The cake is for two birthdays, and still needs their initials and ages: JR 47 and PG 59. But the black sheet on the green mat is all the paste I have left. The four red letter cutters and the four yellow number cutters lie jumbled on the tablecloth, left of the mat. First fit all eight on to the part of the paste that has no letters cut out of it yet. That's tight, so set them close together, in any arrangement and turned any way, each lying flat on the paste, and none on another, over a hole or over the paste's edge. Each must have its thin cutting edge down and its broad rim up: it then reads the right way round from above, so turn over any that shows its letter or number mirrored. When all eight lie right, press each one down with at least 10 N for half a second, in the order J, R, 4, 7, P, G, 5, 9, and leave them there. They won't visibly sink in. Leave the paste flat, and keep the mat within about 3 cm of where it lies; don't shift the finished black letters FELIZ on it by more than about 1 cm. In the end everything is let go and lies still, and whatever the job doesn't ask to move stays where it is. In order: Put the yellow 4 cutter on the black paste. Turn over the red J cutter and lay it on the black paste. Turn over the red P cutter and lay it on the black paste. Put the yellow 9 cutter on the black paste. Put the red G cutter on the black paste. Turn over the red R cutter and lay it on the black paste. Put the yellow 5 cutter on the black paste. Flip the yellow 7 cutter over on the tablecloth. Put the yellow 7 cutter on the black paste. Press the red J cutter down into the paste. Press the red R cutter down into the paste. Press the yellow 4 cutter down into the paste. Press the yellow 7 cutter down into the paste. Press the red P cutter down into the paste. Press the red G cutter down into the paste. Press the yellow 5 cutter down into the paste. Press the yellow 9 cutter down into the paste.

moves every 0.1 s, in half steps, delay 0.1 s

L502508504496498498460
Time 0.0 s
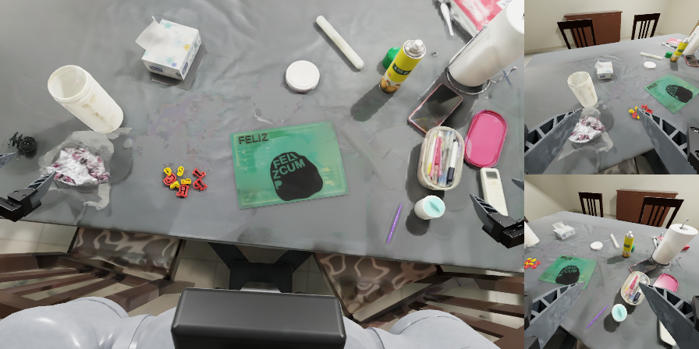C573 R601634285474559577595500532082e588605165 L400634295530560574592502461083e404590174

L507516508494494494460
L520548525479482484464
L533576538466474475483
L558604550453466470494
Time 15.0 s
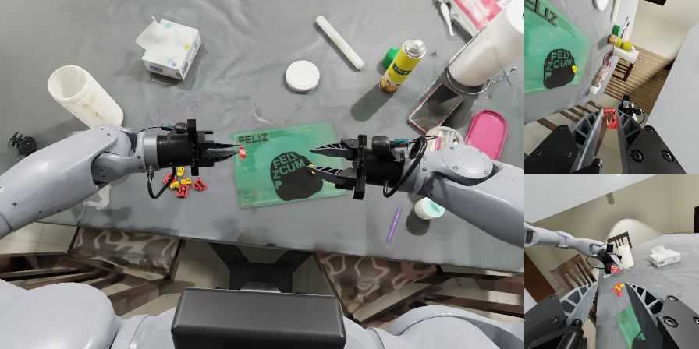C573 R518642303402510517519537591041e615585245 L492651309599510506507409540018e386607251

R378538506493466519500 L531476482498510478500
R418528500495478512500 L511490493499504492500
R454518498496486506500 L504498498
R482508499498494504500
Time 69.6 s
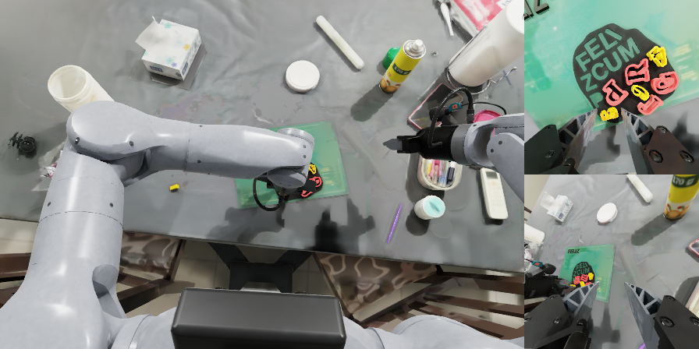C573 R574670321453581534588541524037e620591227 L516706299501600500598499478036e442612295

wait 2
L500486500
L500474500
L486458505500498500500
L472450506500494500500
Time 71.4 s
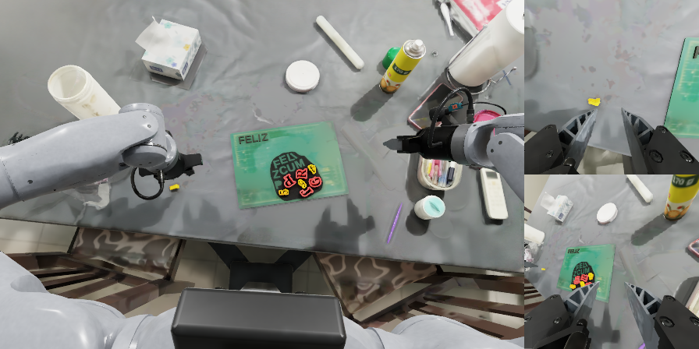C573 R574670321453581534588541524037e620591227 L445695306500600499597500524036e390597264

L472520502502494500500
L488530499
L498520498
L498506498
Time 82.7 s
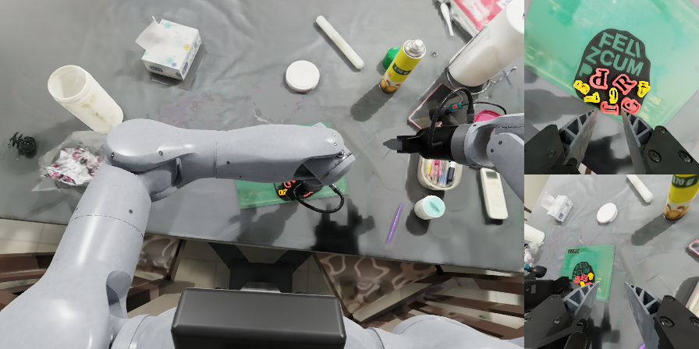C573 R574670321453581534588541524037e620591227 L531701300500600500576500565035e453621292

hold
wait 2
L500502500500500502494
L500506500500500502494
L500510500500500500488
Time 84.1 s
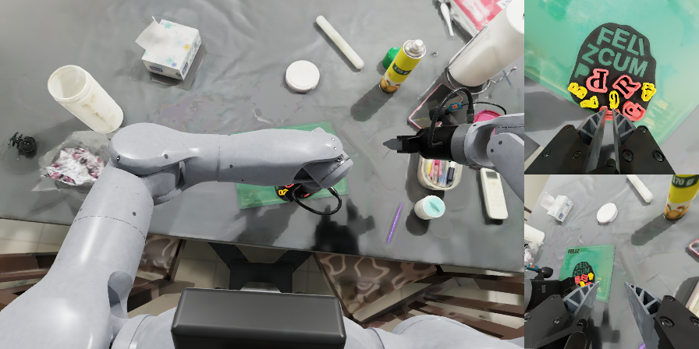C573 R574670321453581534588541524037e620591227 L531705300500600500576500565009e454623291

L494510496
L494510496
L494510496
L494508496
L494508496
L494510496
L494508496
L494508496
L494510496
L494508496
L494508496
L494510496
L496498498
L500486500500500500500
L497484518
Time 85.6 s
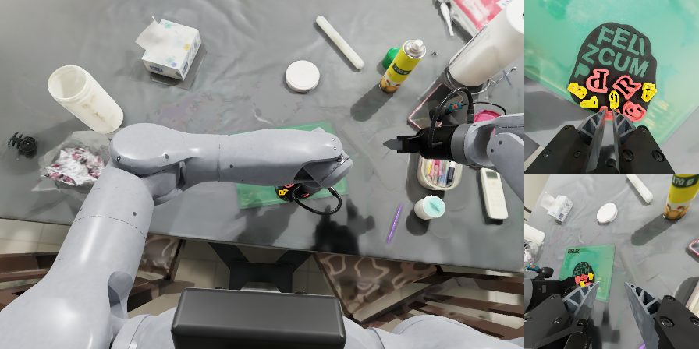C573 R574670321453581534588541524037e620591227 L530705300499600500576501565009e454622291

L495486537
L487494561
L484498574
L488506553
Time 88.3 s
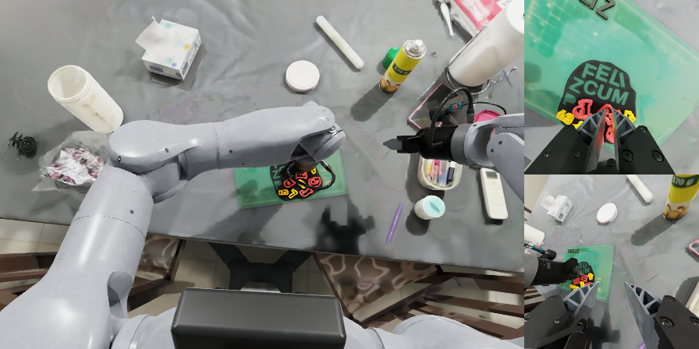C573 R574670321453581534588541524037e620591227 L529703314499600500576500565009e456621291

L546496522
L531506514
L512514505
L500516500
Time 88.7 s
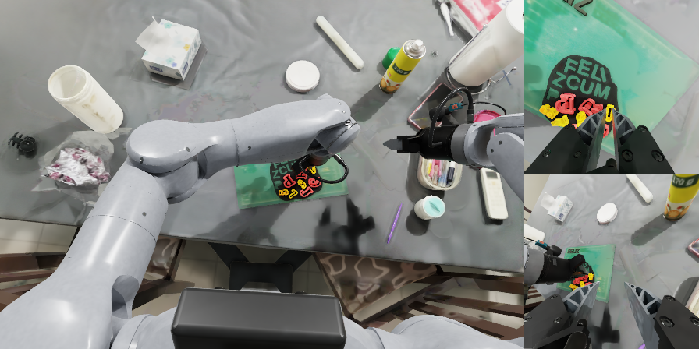C573 R574670321453581534588541524037e620591227 L535704317500600500576500565009e462621291

L498516496
L496514496498498500500
L492516495
L494514494
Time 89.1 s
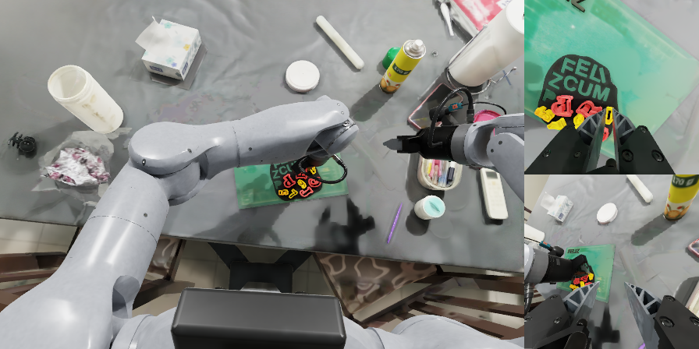C573 R574670321453581534588541524037e620591227 L535705317500600500575500566009e462621291

L494512494
L494512494
L494512494
L494512494
L494512494
L494512494
L494512494
L494512494
L494512494
L494512494
L494512494
L494512494
L496500496
L500490500
L495486492
L491484487
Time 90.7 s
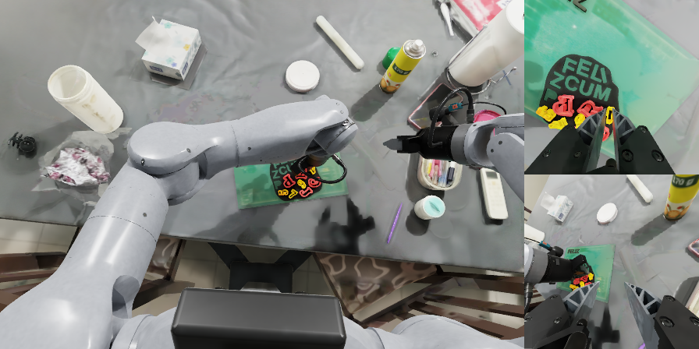C573 R574670321453581534588541524037e620591227 L534704316499600499575501566009e460621291

L470490454
L452496428
L448502422
L454502429
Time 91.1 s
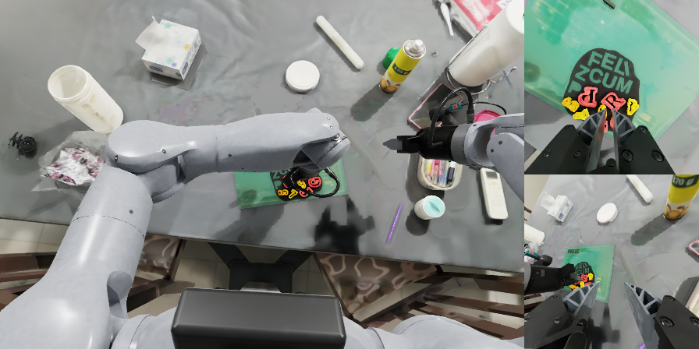C573 R574670321453581534588541524037e620591227 L527702305500600500575500566009e452622291

L473508460
L489514483
L496516496
L496516496
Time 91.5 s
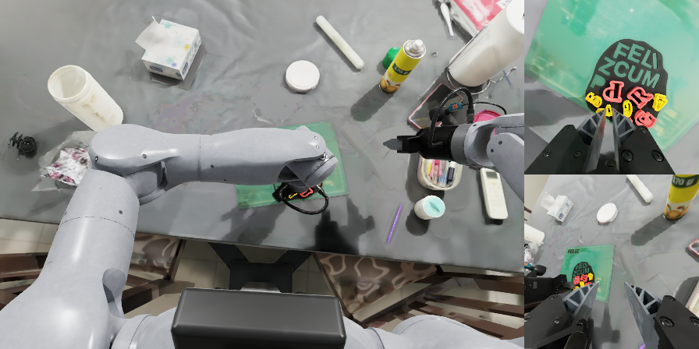C573 R574670321453581534588541524037e620591227 L523704299500600499575501566009e446623290

L494516496
L492514495
L492512495e500496502
L492510497e502494504
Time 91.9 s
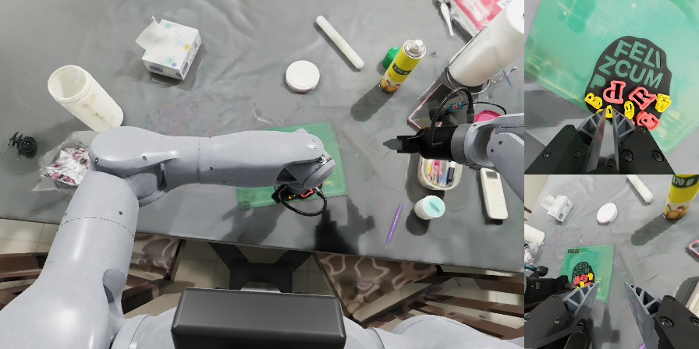C573 R574670321453581534588541524037e620591227 L523705299501600500575500566009e446624290

L492510497
L492510497
L492510497
L492510497
L492510497
L492510497
L492510497
L492510497
L492510497
L492510497
L492510497
L496500498
L500490500500500500500
L495486512
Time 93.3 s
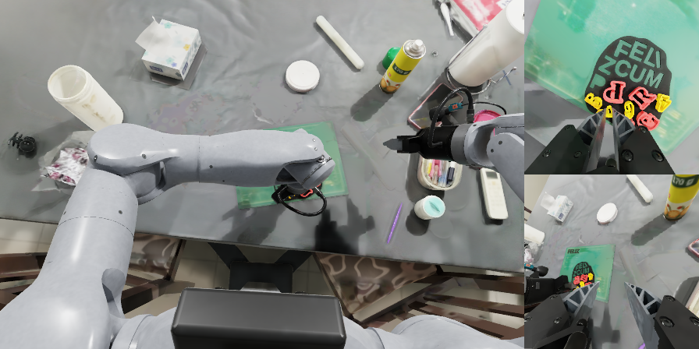C573 R574670321453581534588541524037e620591227 L523705299501600500575500566009e445622291

L492484523
L487490537
L484498547500498502500
L487508533
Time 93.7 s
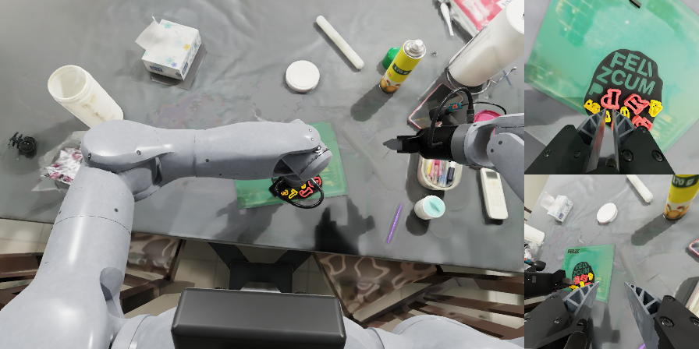C573 R574670321453581534588541524037e620591227 L521703305500600499576500565009e444621291

L495514512
L498516500
L498516496
L496514494498498502500
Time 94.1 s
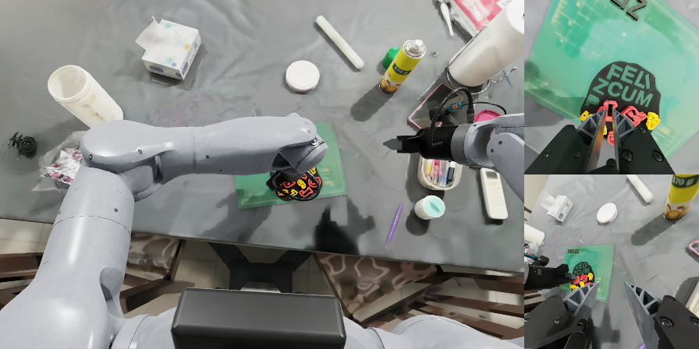C573 R574670321453581534588541524037e620591227 L520705307500600500575500566009e444621291

L491516493
L492514495
L494514494
L494514494
L494512494
L494512494
L494512494
L494512494
L494512494
L494512494
L494512494
L494512494
L494512494
L494512494
L496502496
L500492500500500500500
L508488499
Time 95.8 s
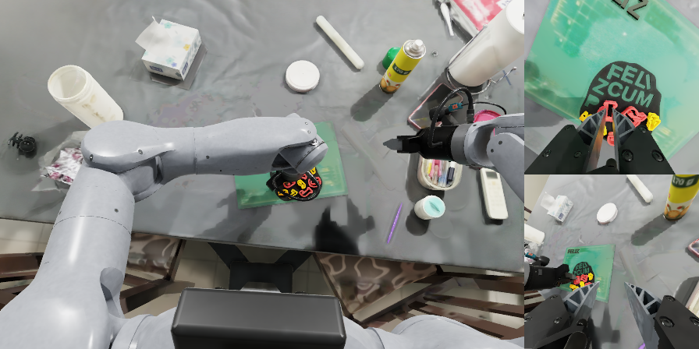C573 R574670321453581534588541524037e620591227 L520705307500600499575500566009e445621291

L516484501
L552490498
L582496498
L584498493
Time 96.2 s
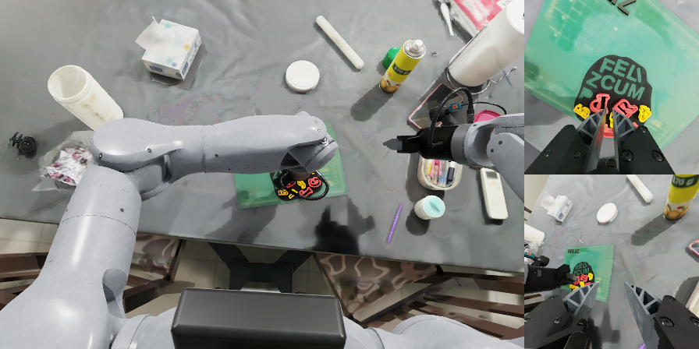C573 R574670321453581534588541524037e620591227 L529703307500600500575500566009e451621292

L570500492
L538508495
L516514497
L500516500
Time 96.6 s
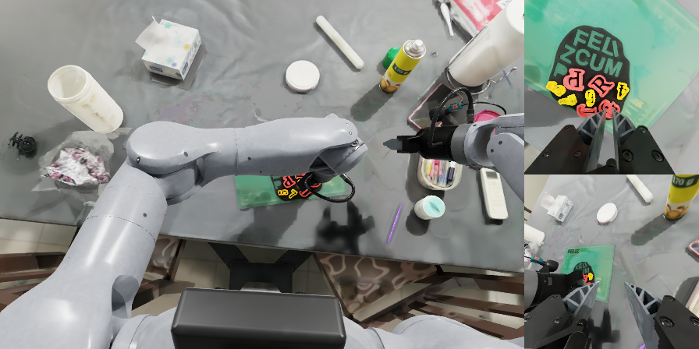C573 R574670321453581534588541524037e620591227 L538704306500600500575500566009e462621291

L498514496
L494514496500498502500
L492516495
L492516495
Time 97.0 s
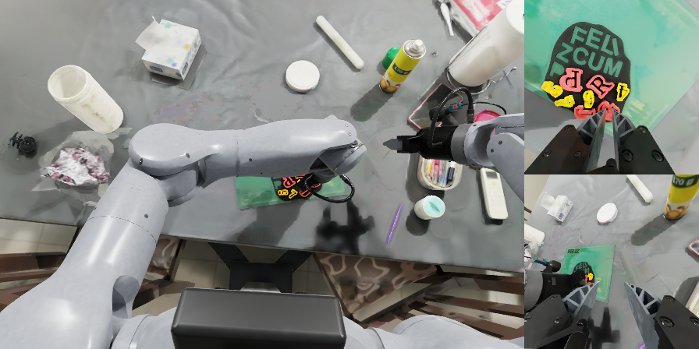C573 R574670321453581534588541524037e620591227 L538705306500600500575500567009e462622290

L492514497
L492512497
L492512495
L492512495
L492512497
L492512497
L492512497
L492512497
L492512495
L492512495
L492512497
L492512497
L496502498
L500490500500500500500
L490486497
L480484496
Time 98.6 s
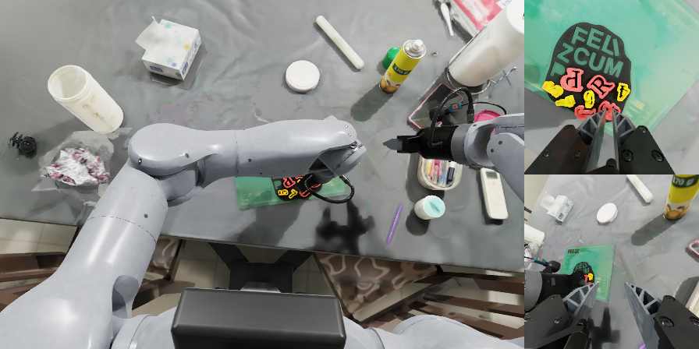C573 R574670321453581534588541524037e620591227 L537704306500600500575500566009e459622291

L441492485
L410498475
L404502474
L416502477
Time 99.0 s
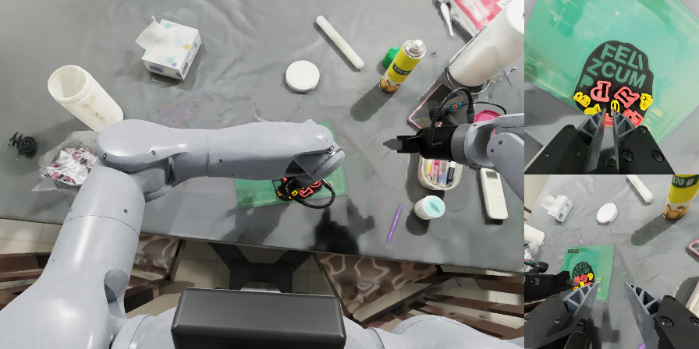C573 R574670321453581534588541524037e620591227 L522703302500600500575500567009e447621291

L451506486
L479512494
L496514496
L496516496498498502500
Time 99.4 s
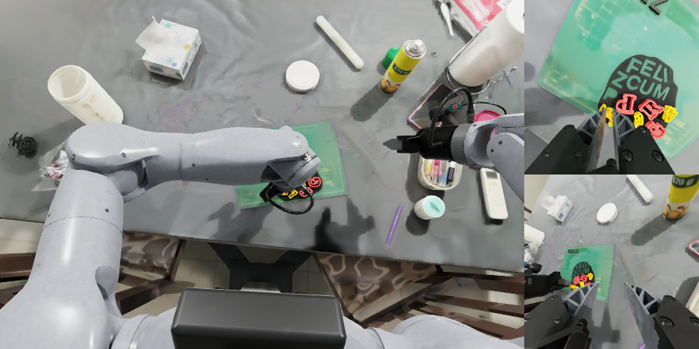C573 R574670321453581534588541524037e620591227 L516704300500600500575500567009e439621290

L494516494
L492516495
L492514495
L492510495
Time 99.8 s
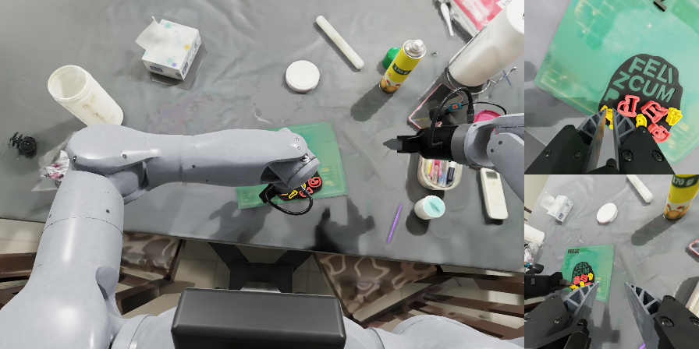C573 R574670321453581534588541524037e620591227 L515705300500600500574500567009e439622290

L494510494
L494510494
L494510494
L494510494
L492510495
L492510495
L494510494
L494510494
L492510495
L494510494
L494510494
L496500498
L500492500500500500500
L508488503
L515484507500496500500
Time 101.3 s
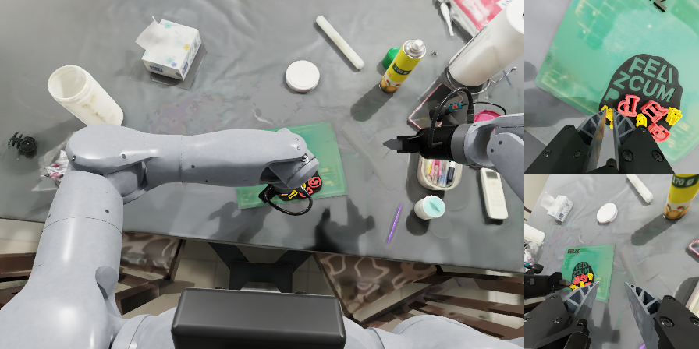C573 R574670321453581534588541524037e620591227 L516704300500600500574500567009e440622290

L541488517500490500500
L566496525500488500500
L564500521500490500500
L547500516500492500500
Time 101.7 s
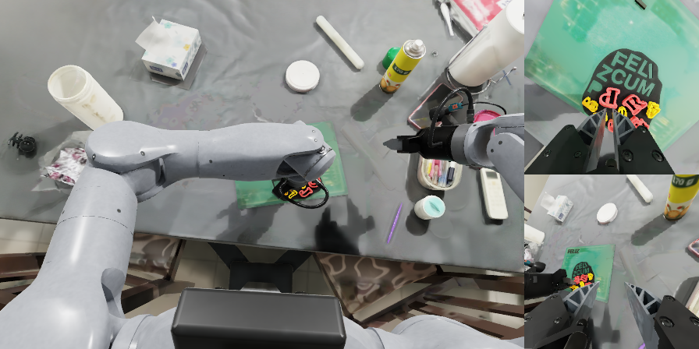C573 R574670321453581534588541524037e620591227 L526703304500600500570499572009e447622291

L523508508
L508516501
L500518498498498502500
L498514496
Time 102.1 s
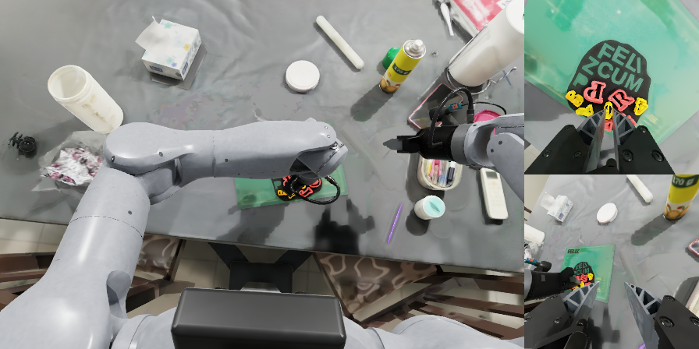C573 R574670321453581534588541524037e620591227 L529705305500600500568500573009e452623291

L496512494
L491516493498498502500
L491514493
L492512495
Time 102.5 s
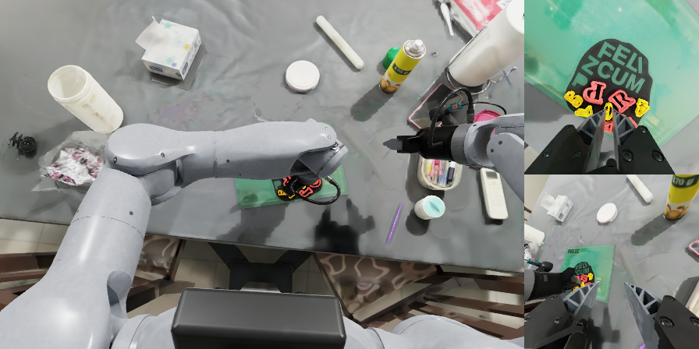C573 R574670321453581534588541524037e620591227 L529705305500600500568500574009e452622291

L494512494
L494512494
L492512495
L492512495
L494512494
L494512494
L492512495
L492512495
L494512494
L494512494
L492512495
L496502496
L500494500500500500500
L500474500
L498454500
L502454504
L502466504
L500484500
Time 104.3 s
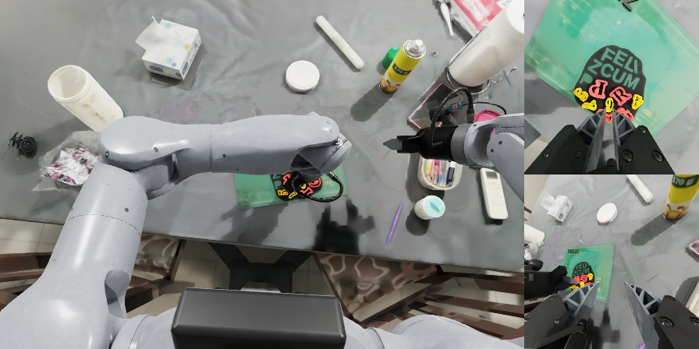C573 R574670321453581534588541524037e620591227 L528697305500600500568500573009e451620292

L500494500
hold
hold
L490496501500502500540
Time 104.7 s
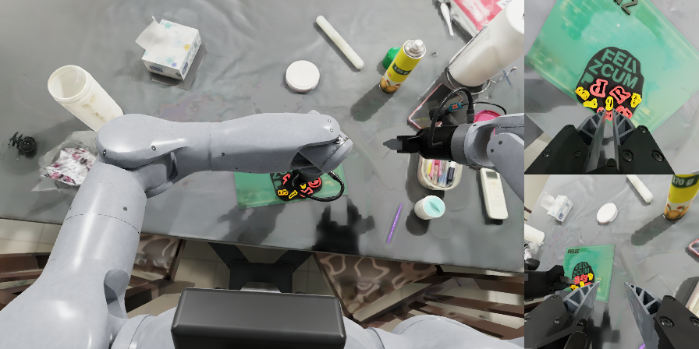C573 R574670321453581534588541524037e620591227 L528697305500600500568500573009e450619293

L480494502500504500540
L440482503500512500540
L406470501500520500540
L378462506500524500529
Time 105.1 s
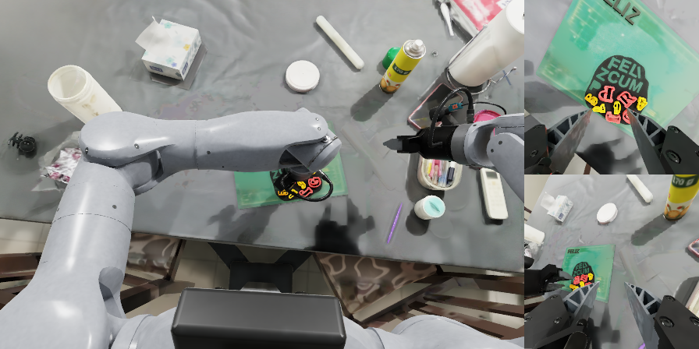C573 R574670321453581534588541524037e620591227 L518693305500600500574500567069e440616292

L370458504500528500514
L366458505500528500500
L366458505500526500500
L364458505502526502500
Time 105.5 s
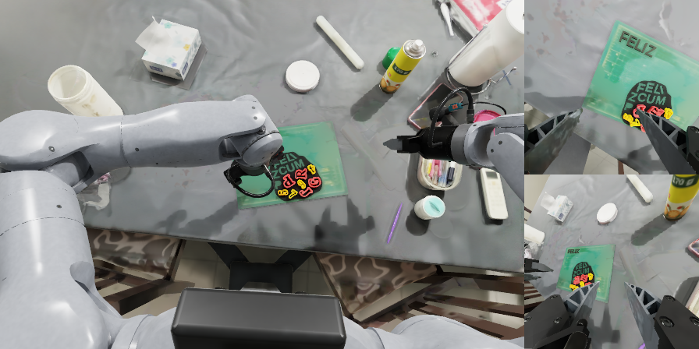C573 R574670321453581534588541524037e620591227 L491685305500600499587500549082e416607286

L364456507502526502500
L366456505500524500500e402440422
L366456505502524500500e411442411
L374460506502524500500
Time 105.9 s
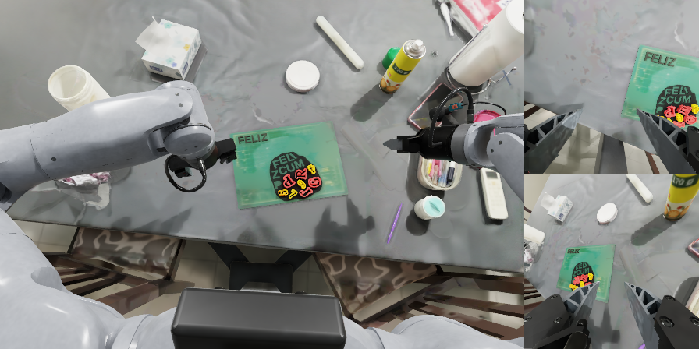C573 R574670321453581534588541524037e620591227 L464676305500600499596500529082e396598272

L384464505502520500500
L424476504502512500500
L460486503
L486494501
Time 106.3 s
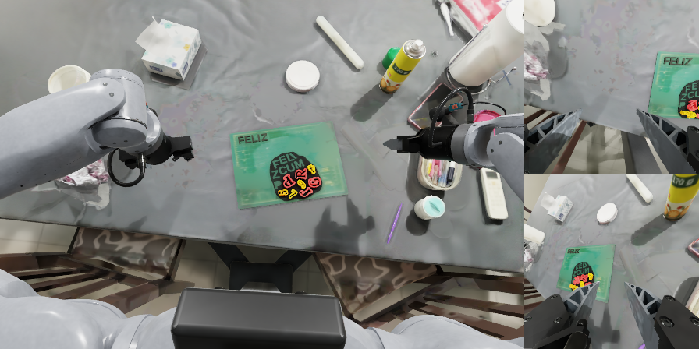C573 R574670321453581534588541524037e620591227 L447671306500600500598500519082e387593259

L496498500
hold
hold
hold
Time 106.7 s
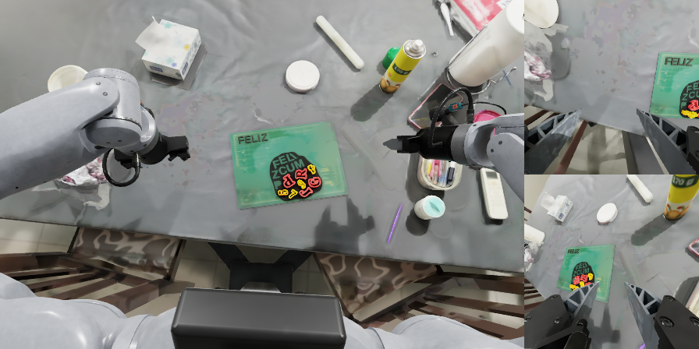C573 R574670321453581534588541524037e620591227 L447671306500600500598500519082e386593258

hold
hold
hold
hold
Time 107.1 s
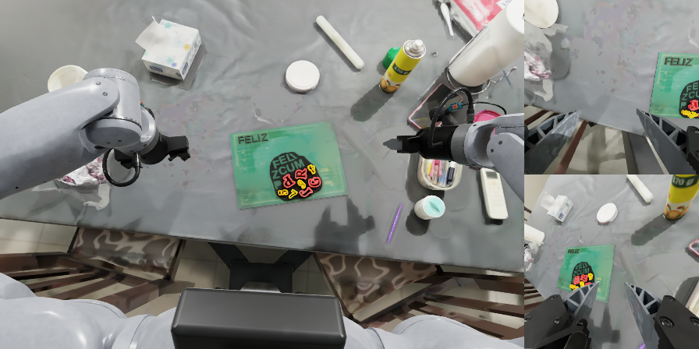C573 R574670321453581534588541524037e620591227 L447671306500600500598500519082e386593258

hold
hold
hold
hold
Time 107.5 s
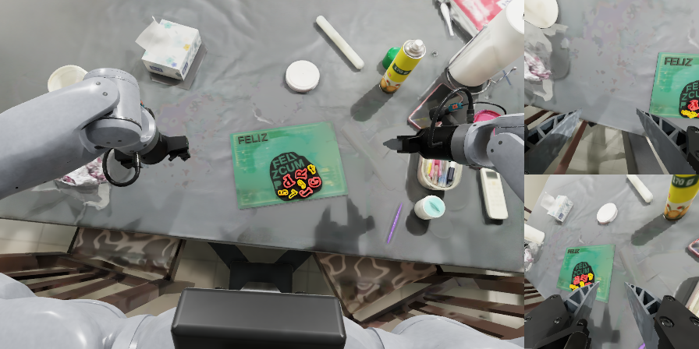C573 R574670321453581534588541524037e620591227 L447671306500600500598500519082e386593258

hold
hold
hold
hold
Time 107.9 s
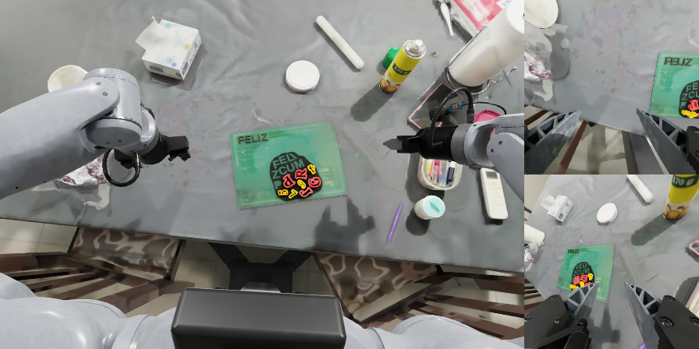C573 R574670321453581534588541524037e620591227 L447671306500600500598500519082e386593258

done
